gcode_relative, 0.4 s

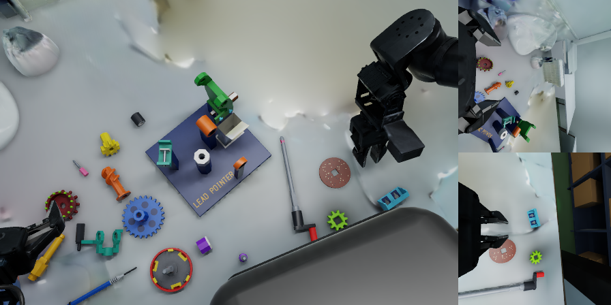R 239 -332 63, -47 2 -88, 8 100 -2, 26. L 355 332 284, 79 -21 -58, -27 -96 -1, 107. Camera 164 42 907, 23 -9 -97, -36 -93 0

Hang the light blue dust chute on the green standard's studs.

T1 G91 G1 X-32.4 Y-26.6 Z-4.1 A0.5 B1.5 C8.0 S26.7
